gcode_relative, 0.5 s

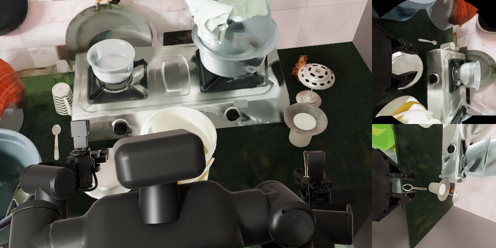R 320 -476 102, 78 -23 -58, -18 -97 15, 39. L 476 174 124, 73 -5 -68, -7 -100 0, 61. Camera -350 14 1227, 63 -10 -77, -16 -99 0

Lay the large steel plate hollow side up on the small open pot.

T1 G91 G1 X-9.6 Y0.4 Z-4.5 A6.6 B-1.2 C-4.0 S40.3
T2 G91 G1 X36.6 Y-26.8 Z-52.6 A0.3 B2.1 C0.8 S60.1
